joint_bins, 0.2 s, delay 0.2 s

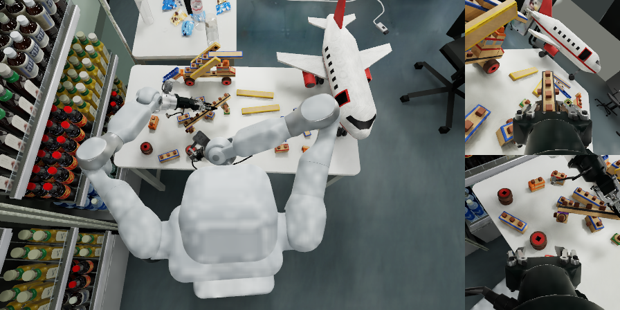R joints 38 72 -84 117 132 -19 48, 385 117 100, 34 38 -86, 74 -68 -1, 68. L joints -15 -52 68 -60 -85 26 57, 586 29 115, 1 -91 -41, -75 -28 60, 31. Camera -27 -25 1216, 32 -1 -95, -6 -100 -1

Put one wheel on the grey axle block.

124 131 131 124 129 127 132 193 128 128 127 128 128 128 128 0
